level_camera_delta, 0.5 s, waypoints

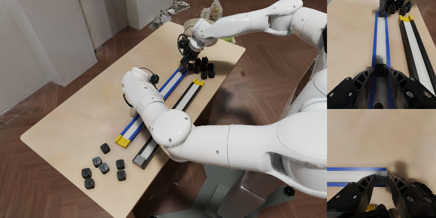R 104 760 897, -31 93 20, 54 0 84, 33. L -38 754 663, 26 85 46, 84 3 -54, 31. Camera 799, 0 78 62, 100 0 0

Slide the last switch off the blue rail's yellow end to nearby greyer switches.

R500500500500500500486 L394499333500500500469
